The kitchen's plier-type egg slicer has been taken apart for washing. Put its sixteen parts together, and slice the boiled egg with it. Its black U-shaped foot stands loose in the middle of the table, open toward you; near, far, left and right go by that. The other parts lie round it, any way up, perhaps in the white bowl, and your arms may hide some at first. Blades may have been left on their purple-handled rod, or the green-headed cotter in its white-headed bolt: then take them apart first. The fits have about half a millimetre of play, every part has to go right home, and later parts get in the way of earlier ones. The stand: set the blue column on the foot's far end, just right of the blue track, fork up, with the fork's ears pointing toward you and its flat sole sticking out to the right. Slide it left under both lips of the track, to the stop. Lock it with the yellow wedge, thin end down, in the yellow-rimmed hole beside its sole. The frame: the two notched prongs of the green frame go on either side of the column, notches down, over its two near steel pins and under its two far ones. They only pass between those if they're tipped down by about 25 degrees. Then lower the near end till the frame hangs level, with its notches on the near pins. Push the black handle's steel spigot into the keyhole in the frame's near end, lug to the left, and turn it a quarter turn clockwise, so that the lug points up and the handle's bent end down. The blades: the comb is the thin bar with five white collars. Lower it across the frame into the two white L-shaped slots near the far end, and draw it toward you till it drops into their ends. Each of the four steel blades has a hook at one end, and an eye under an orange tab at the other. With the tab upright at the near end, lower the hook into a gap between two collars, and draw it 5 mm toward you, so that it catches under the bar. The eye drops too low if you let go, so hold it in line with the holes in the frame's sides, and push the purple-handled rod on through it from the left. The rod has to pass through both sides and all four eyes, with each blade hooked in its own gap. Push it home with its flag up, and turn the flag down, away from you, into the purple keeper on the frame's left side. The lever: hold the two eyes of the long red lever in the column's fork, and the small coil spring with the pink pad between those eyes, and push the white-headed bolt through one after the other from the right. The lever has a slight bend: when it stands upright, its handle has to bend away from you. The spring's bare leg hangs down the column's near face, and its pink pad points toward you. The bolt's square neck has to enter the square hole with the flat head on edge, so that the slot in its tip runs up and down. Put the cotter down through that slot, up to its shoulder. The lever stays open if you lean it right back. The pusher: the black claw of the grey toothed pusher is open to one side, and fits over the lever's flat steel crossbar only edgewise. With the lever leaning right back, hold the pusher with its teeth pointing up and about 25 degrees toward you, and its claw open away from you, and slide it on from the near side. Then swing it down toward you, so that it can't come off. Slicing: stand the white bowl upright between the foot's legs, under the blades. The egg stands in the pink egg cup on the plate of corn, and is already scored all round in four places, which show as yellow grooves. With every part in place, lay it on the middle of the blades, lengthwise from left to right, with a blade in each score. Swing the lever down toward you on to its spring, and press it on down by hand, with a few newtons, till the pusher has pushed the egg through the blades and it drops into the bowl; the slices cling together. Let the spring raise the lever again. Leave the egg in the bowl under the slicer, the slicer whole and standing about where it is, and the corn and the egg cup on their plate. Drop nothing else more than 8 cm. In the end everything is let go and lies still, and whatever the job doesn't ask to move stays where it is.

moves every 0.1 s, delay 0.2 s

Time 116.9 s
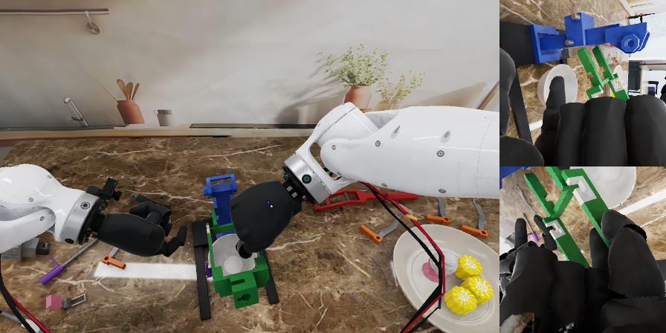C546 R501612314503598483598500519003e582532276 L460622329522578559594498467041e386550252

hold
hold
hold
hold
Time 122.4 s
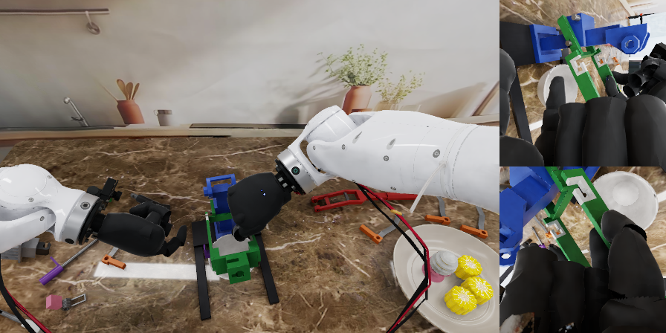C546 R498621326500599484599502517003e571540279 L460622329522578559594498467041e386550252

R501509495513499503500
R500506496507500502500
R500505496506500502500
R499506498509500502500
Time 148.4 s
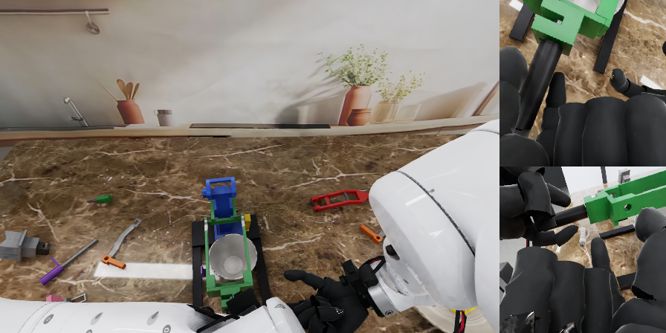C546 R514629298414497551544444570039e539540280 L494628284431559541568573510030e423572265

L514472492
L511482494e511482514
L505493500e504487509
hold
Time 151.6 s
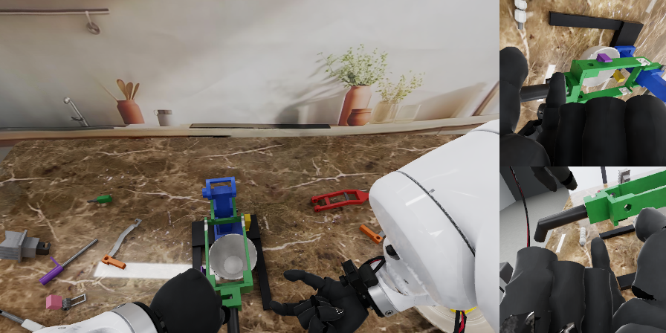C546 R514629298414497551544444570040e539540280 L477621282503599490549508587029e381560236

L486521498498485488500
L487522498498485488500
L486522500499484488500
L487522499499486489500
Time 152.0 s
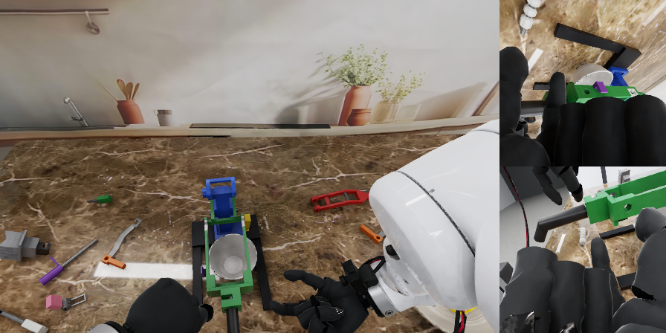C546 R514629298414497551544444570040e539540280 L473628282524597491530501595029e378559229

L489520499499488492500
L491516499499490493500e502508486
L496509499499495496500e501506489
L495507500499496497500
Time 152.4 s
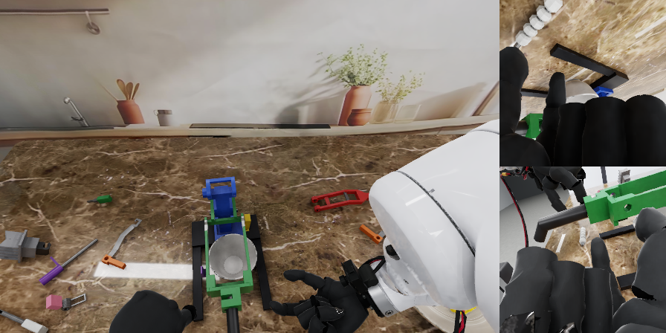C546 R514629298414497551544444570040e539540280 L469636282539592496512499599029e378561224

L497506501500495496500
L495508500500495496500
L496508500500495496500
L496507501500495497500
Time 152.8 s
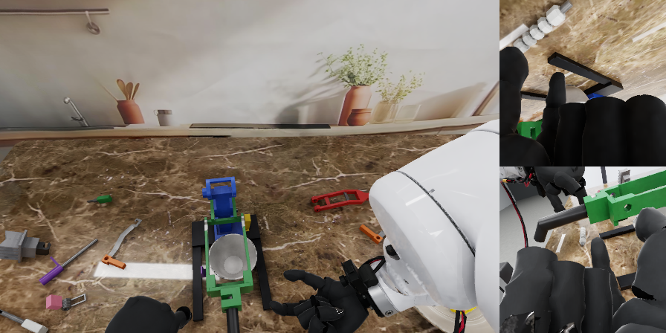C546 R514629298414497551544444570040e539540280 L467639282545589498505499600029e378563221

L497507500499495497500
L497505500499497497500
L498503501
Le501503494
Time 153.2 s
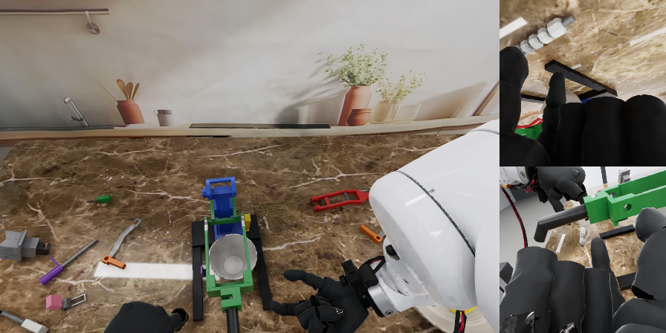C546 R514629298414497551544444570040e539540280 L466642281549587501498500600029e379564219

Le501503495
hold
hold
hold
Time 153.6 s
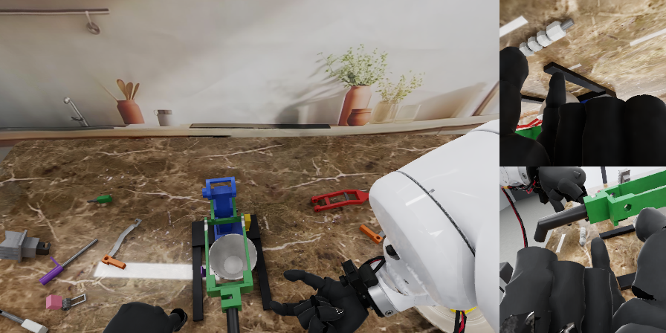C546 R514629298414497551544444570040e539540280 L466642282550587501498500600029e379565217

L501505500
L503509500501499500500
L504510500
L503509499
L502508499
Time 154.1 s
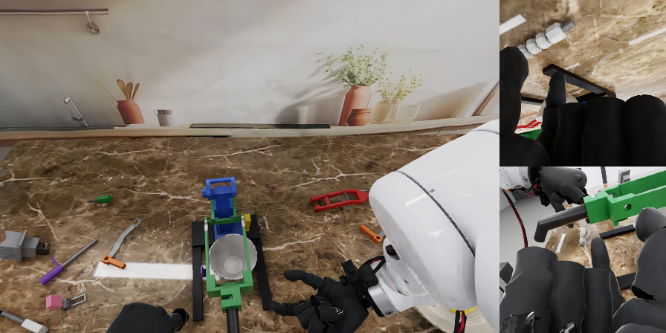C546 R514629298414497551544444570040e539540280 L467644282550586502497499600029e380566217

L503508499
L503508498
L502507499
L501504499e503505494
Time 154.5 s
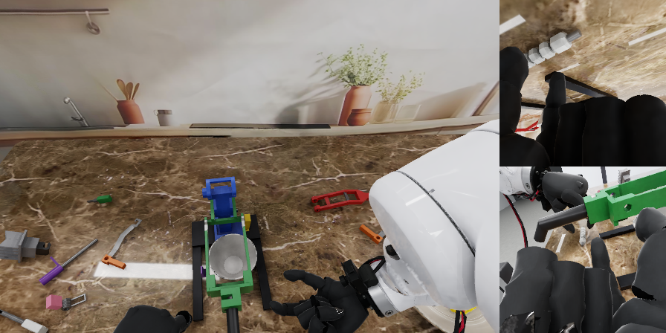C546 R514629298414497551544444570040e539540280 L468647282550587502497499600029e382569217

L501502499e502503494
hold
hold
L501502500
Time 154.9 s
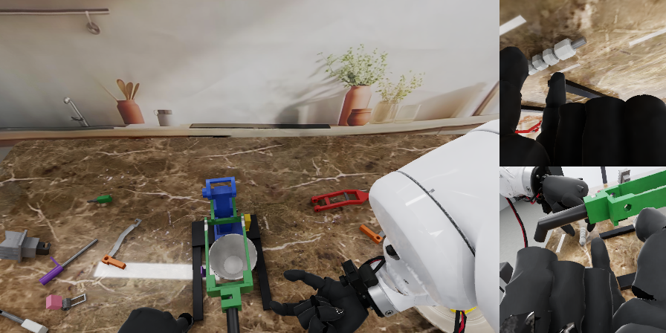C546 R514629298414497551544444570040e539540280 L468649282550587502497499600029e383570216

L501504500
L501505500
L502505500
L502503499
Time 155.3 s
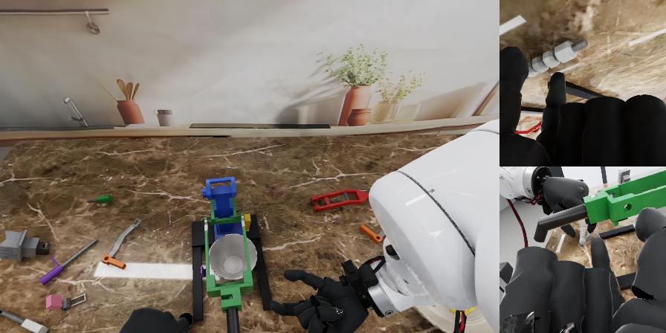C546 R514629298414497551544444570040e539540280 L468650282550587502497499600029e383571216

L501501499
hold
hold
L503501499501500501489
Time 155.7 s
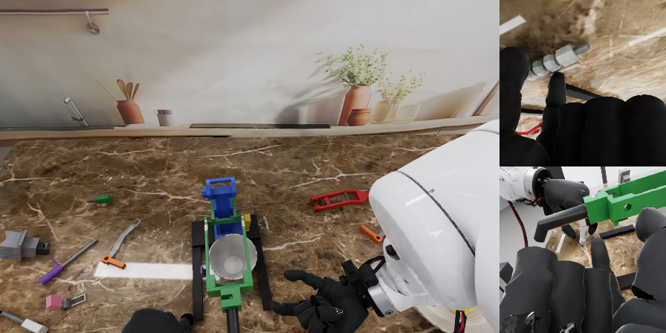C546 R514629298414497551544444570040e539540280 L469650282550587502497499600029e384572216

L506501499501500501489
L505501499
L502500500500500500485
L501500500500500500484
L502500500500500500493
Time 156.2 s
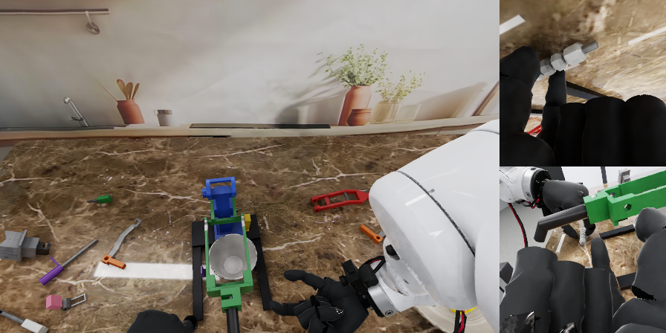C546 R514629298414497551544444570040e539540280 L470651282549587503497498600014e385573216

L501500500500500500493
L500500500500500500493
hold
hold
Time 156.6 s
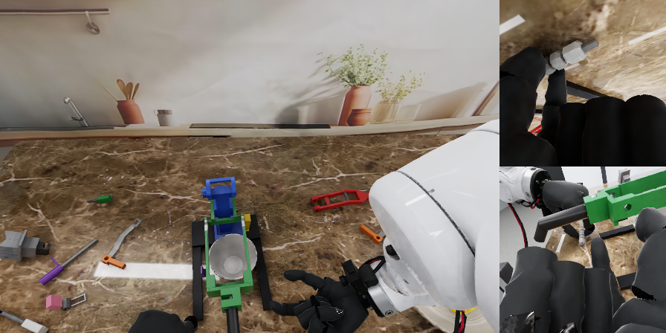C546 R514629298414497551544444570040e539539280 L471651282550587503497498600011e385573216

hold
R503493503502507498500 L500485501
R506486506505514495500 L500470501
R504488503503510496500 L503474502
R502490501501508496500e505477503 L504474504502500499493
R503490504502510495500e507474503 L503468507503500500493
R503486506502512496500 L504462509504500500493e495493497
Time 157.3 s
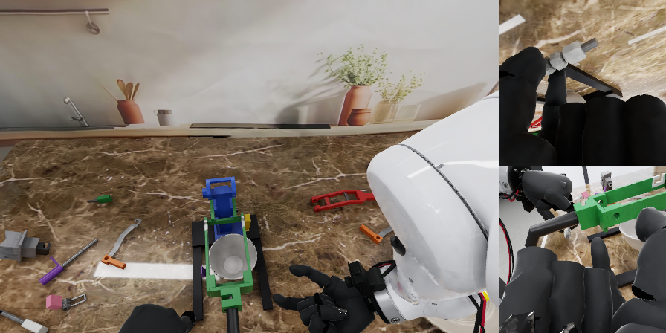C546 R515625299422500562549439562040e537533281 L471643282549587503497499600011e382569217

R502489504500512496500 L505462510504499500493e497496496
R502491503499512495500 L505463510504499499493
R502490503498511495500e505475499 L506462511504500499493
R501493502499507497500e511480500 L503474508503500500493
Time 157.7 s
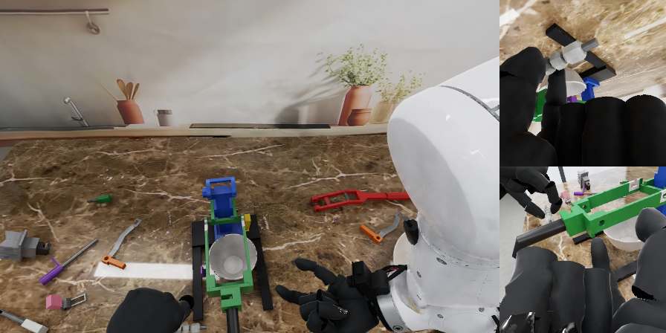C546 R517621301434504575555434552040e537524281 L472630285548587507496494600011e380567217

R500492504499508498500 L505475512505499499493
R501493504497510497500 L506472516506499500493e505507499
R501491503496511496500 L509465519507499500493e506510500
R500494502498506498500e511482498 L505477511504499499493
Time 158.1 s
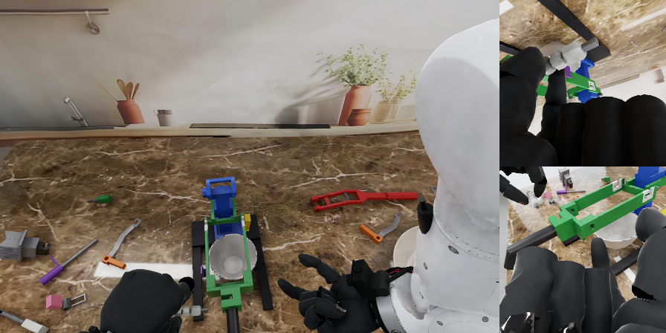C546 R518619303444509583557432546040e539516280 L473619289548587512496489599011e380566218

R499495501497506498500e515482499 L507482517506499499493
R501493505496510498500 L510483526509498500493
R499492504495511497500 L513481531511498500493e520524505
R499495502497506498500 L508489519507499500493e515519498
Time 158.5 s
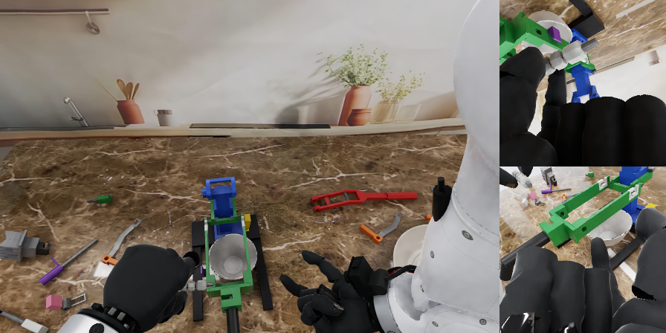C546 R519617304455516588560432542040e540510279 L476610296548585520494480598011e383569219

R498495502496505499500e509485496 L506490520506498500493
R500495504494509498500e511482495 L509487527509498501493
R499492505494511498500 L512482532511498501493
R498495502496506499500 L508490519507499500493e516515502
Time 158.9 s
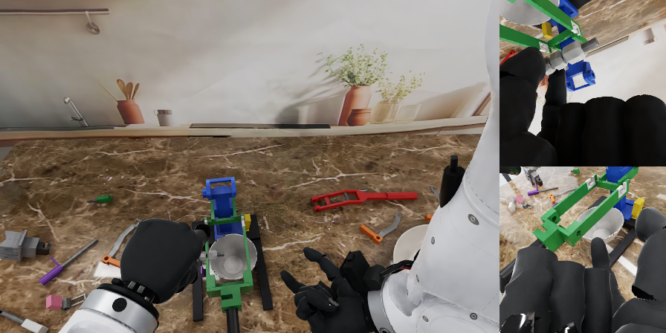C546 R519616305467524591562432540040e540504278 L480604305547583531493468595011e389577221

R498496502495506499500 L508497521507499500493e519517499
R499496505492509498500e506484494 L509501529510497501493
R497495504492508499500e508483493 L510501531511497501493
R497494506493508501500 L508515523507499500493
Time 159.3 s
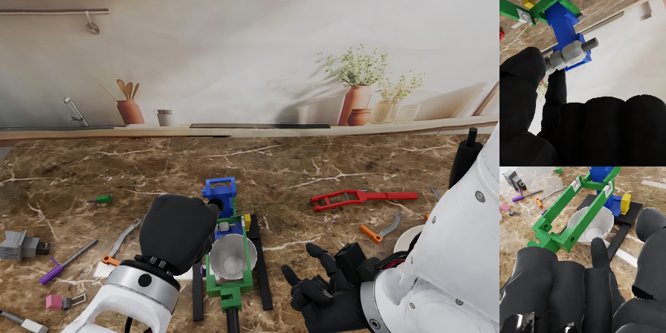C546 R519615306479533592564434538040e541498275 L484600315546578543492456589011e396583223

R498496505492509500500 L506529517505499501493
R498495505491509500500 L504537515504498501493e525516492
R497496503495504500500 L504524509e520513490
R496496506494506501500 L499525509501498500493
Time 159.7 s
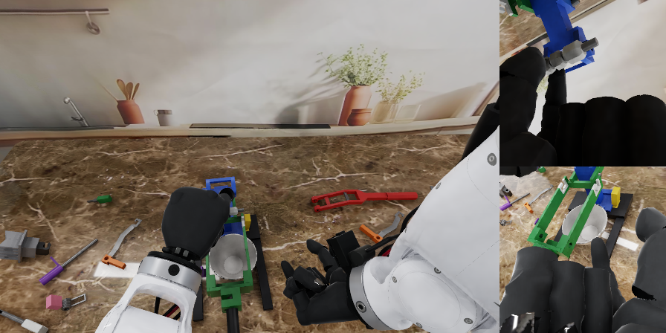C546 R519614308492544589569438537040e543493273 L488607325544573553490446583011e404588226

R498498508488510502500e511491496 L500527513504499500493
R496496507492506502500e511493497 L499525509
R496496508492507503500 L498517508
R497498508487510503500 L498512510
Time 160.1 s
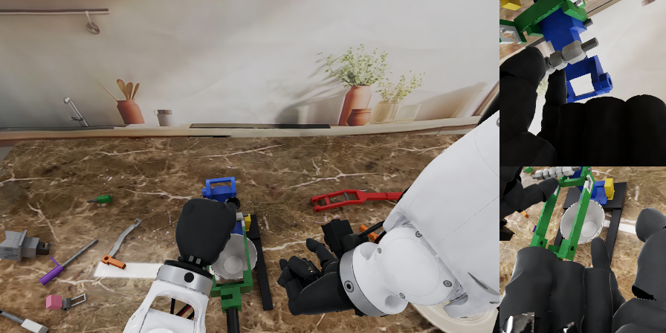C546 R519613309500556583573443538040e545490271 L489617328544571556490442581011e412592224

R495497511486510505500 L498508507e509504497
R494498512486509507500 L498502503e506503495
R495500511485509508500
R496501511485509508500
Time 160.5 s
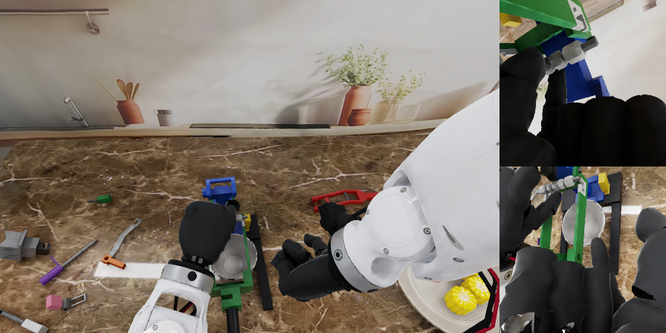C546 R517613312507571570581455537040e550489271 L489621331544571556490442581011e414593224

R495502511486508510500
R495503511486507511500
R496504511486507512500
R495504512487506512500
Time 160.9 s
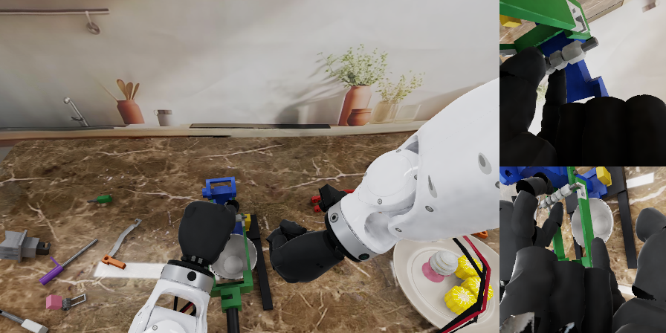C546 R516613315504585552590474535040e559494274 L489621331543571556490442581011e415594223

R495505511488505513500
R495506511488505515500
R496507511489505516500
R495507511490504516500
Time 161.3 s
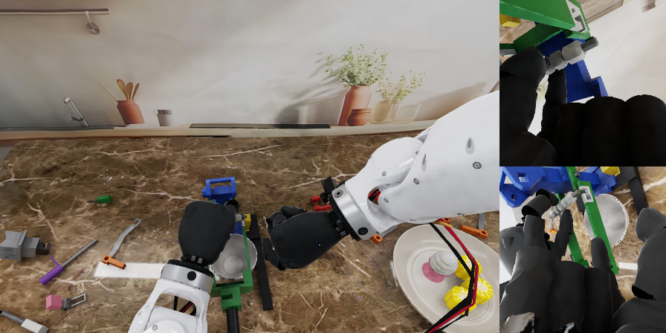C546 R513615319491593535595498531040e568504277 L489621331543571556489442581011e415594223

R495507509491503515500
R497507508493503513500 Le504502496
R498506507495502511500 Le504502496
R497505507496502511500
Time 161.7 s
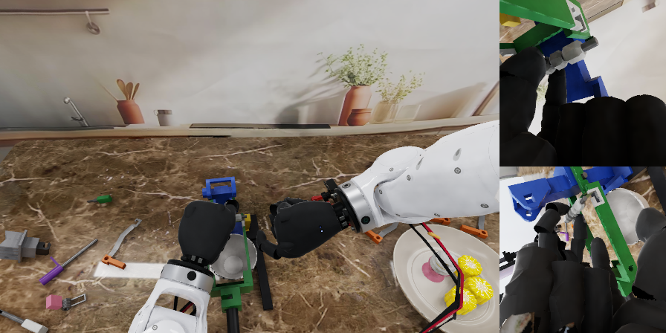C546 R511617323471593522594523526040e574518278 L489621331543571556490442581011e415594223

R497505507496502511500
R498506506496501511500
R499505505497501508500e507527496
R500504503499501503500e507514496
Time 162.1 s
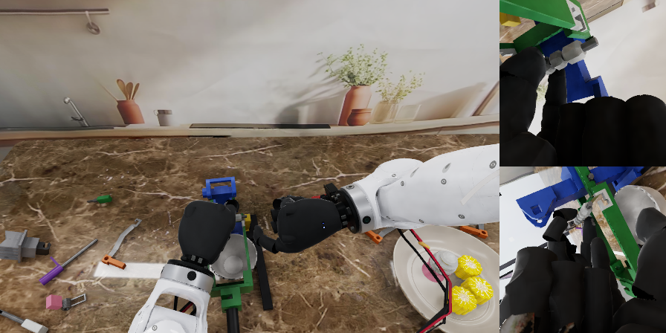C546 R510618325457589517589539522040e576530278 L489621331543571556489442581011e416594222

hold
hold
hold
hold
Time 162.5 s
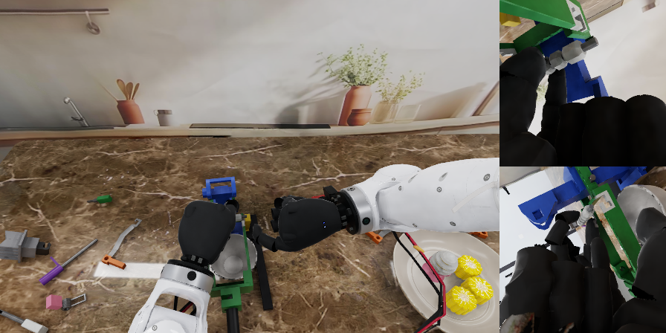C546 R509619326453587516587544521040e578535278 L489621331543571556489442581011e416594222

L500502501500501501493
L500504503500502502493
L499505504
L499505503499502501493
L500503501
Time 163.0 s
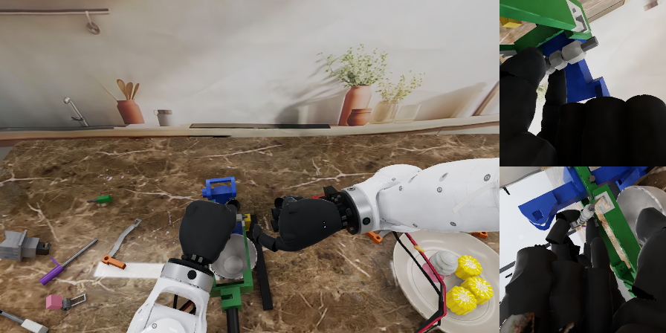C546 R509619326453587516587544521040e578536277 L489622332543571555491442581011e416594222

hold
hold
hold
L499501501
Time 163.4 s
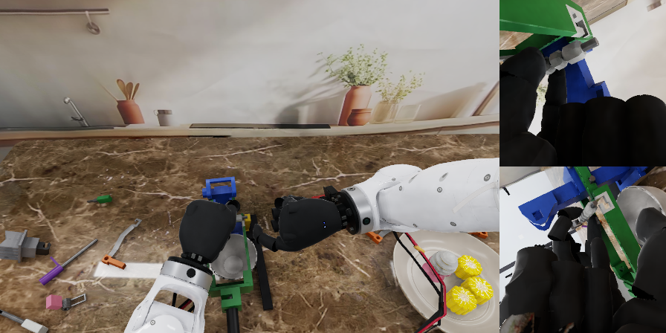C546 R509619326453587516587544521040e578536277 L489623332544572554493443582011e415594223

L499501502
hold
hold
hold
hold
L499500499
hold
hold
hold
hold
hold
L501500500
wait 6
L501502500
L501504500
L501505499
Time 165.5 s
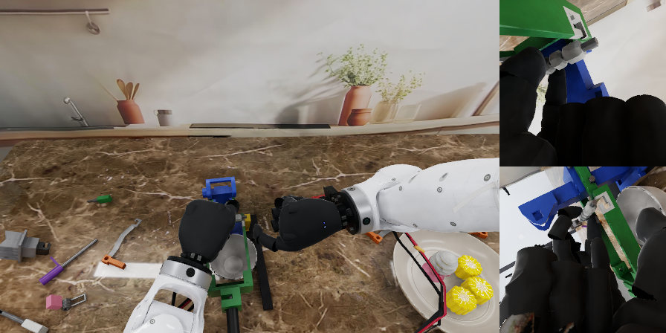C546 R509619326453587516587544521040e578536277 L488623332544572554493443582011e415594223

L500506499
L500506499
L500507499500501501493
L500500500500500500493
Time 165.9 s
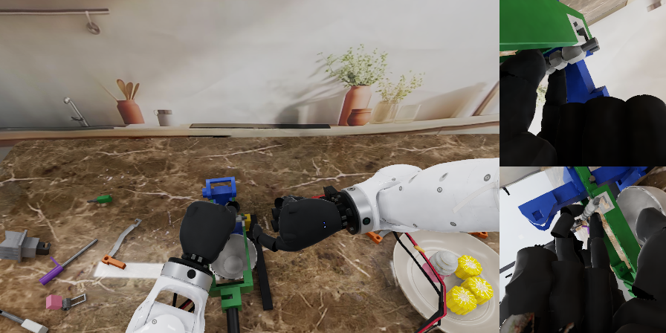C546 R509619326453587516588544521040e578536277 L489624332544571555493442581011e416594223

hold
L500497500
L500499500
hold
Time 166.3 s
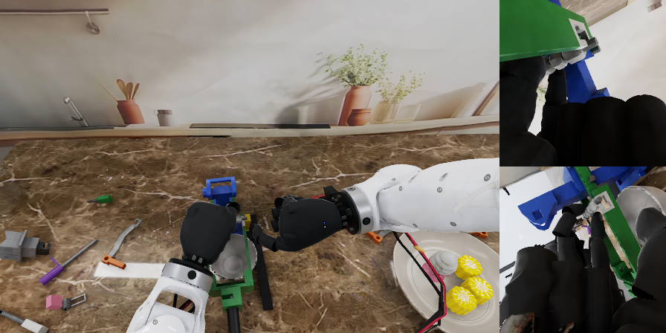C546 R509619326453587516588544521040e578536277 L489625332544572554493442581011e416594223

L500499500500501500493
hold
hold
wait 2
L500502500
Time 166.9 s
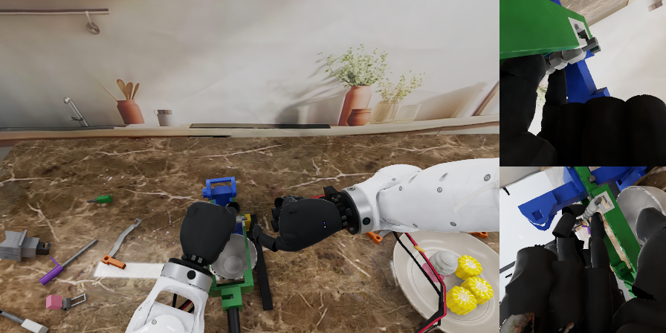C546 R509619326453587516588544521040e578536277 L489625332544572554494442581011e416594223

L500504500
L500507500
L500500500
L500500500
hold
